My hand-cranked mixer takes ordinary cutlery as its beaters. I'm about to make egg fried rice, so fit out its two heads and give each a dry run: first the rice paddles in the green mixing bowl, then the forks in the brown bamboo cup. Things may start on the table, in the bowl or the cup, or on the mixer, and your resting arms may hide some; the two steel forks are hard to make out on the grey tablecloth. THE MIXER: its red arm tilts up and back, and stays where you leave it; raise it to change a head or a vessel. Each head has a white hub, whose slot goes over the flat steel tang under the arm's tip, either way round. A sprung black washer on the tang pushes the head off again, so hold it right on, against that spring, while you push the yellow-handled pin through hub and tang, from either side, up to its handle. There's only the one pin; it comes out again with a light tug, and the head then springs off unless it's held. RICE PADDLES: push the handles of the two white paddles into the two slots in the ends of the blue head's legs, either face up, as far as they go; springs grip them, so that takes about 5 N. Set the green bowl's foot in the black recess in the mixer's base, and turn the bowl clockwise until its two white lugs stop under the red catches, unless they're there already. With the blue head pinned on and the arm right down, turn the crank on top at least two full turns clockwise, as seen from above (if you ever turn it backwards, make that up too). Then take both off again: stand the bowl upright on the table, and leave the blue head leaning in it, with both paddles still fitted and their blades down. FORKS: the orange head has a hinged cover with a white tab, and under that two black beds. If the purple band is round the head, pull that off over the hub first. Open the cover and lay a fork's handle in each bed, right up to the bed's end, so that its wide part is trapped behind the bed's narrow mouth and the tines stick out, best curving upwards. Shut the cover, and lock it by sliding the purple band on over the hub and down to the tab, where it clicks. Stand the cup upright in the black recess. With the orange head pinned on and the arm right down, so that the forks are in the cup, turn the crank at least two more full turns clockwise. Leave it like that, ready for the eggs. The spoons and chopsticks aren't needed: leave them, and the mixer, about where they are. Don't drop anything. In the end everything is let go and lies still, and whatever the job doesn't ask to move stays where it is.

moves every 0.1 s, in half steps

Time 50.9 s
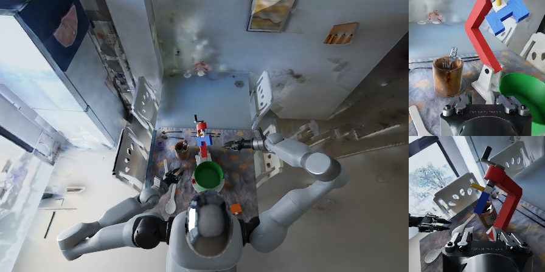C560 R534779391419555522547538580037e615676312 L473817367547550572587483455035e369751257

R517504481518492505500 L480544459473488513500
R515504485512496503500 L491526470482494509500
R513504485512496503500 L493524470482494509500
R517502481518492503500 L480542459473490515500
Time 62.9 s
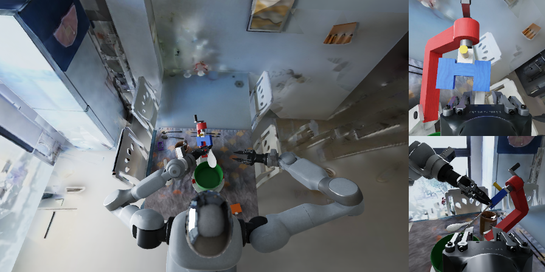C560 R548784377410534526528500596037e640699294 L515788395558544568573435480041e394784303

hold
L479488481
L460476464498500502500
L452464456
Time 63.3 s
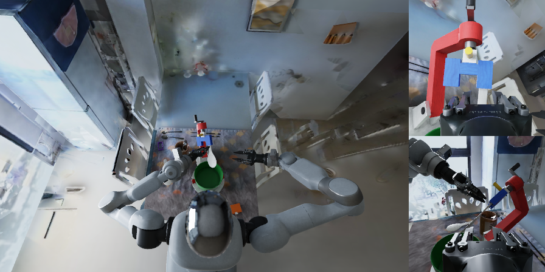C560 R548784377410534526528500596037e640699294 L510785391558546568574435481041e389781300

L473474469e475484473
L467508481498498506500e483490475
L455536486493494512500
L441542487493494516500
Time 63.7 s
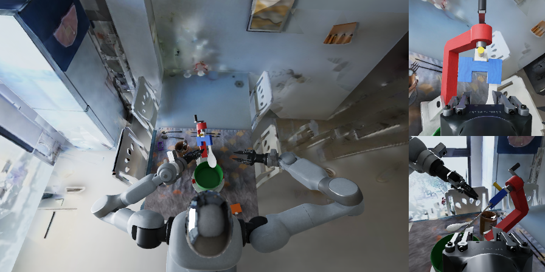C560 R548784377410534526528500596037e640699294 L502787387554550568577438484041e384777295

L448544490493494514500
L450552494491494514500
L450556494491494514500
L466538497494494510500
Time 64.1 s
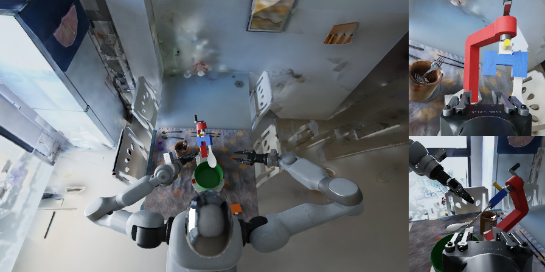C560 R548784377410534526528500596037e640699294 L491797386545559567584447491041e380772290

L466538497493494512500e498498492
L458546498491494514500
L450554496491494514500
L466538497494496510500
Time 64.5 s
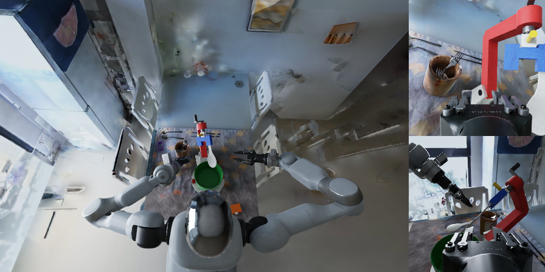C560 R548784377410534526528500596037e640699294 L484805385537566566589454496041e378770289

L466538497494496510500
L456548498493494512500
L446558496491492516500
L466538497492494510500
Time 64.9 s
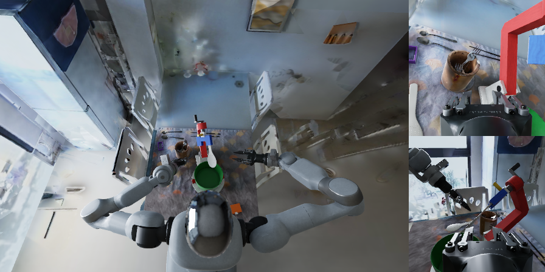C560 R548784377410534526528500596037e640699294 L475814385528572564593462502041e377769287

L466538497492494510500
L456548498493494514500
L448556496491494516500
L464538498492496510500
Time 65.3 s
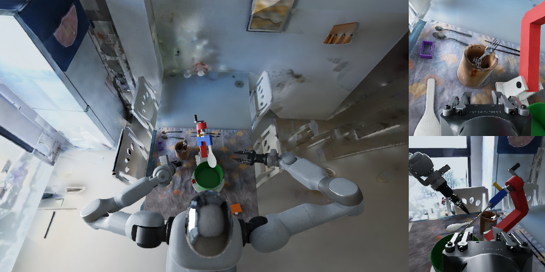C560 R548784377410534526528500596037e640699294 L467823384519577561595471507041e377769287

L464538500494494510500e504510492
L454548496493494514500e506514492
L450556494491492514500
L466536499494494508500
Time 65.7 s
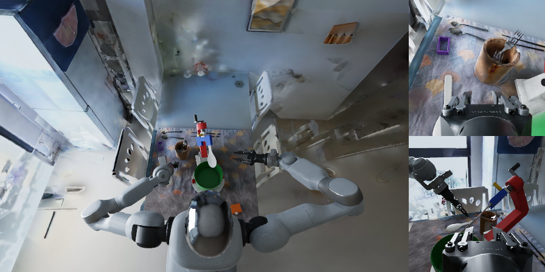C560 R548784377410534526528500596037e640699294 L458831384509581558597480513041e378770286

L470538497492496508500
L458546498493494514500
L452552498493492516500
L470538497494496508500
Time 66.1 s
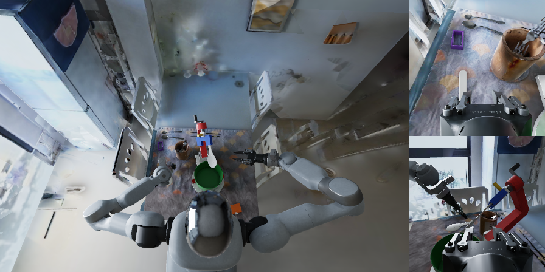C560 R548784377410534526528500596037e640699294 L450840383500584554598489517041e379772286

L474530497494496506500
L472530497494496508500
L476528499494496508500
L482522499496498506500
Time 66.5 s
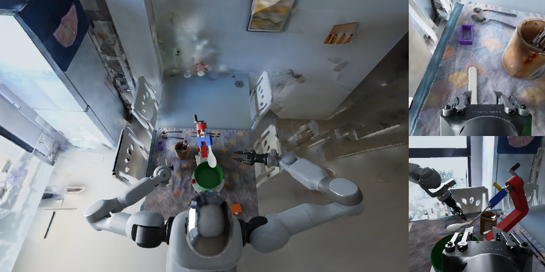C560 R548784377410534526528500596037e640699294 L445845383494586551598495520041e379773286

L486516501498498504500e498494508
L488516499498498504500e498492510
L488512501
L488512501498498504500
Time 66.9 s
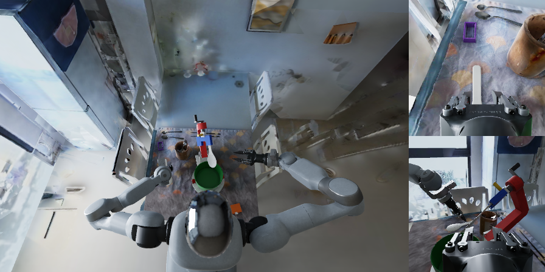C560 R548784377410534526528500596037e640699294 L443848382492586550598497521041e379772287

L486510501
L490512500498498502500
L494508500
L498506500
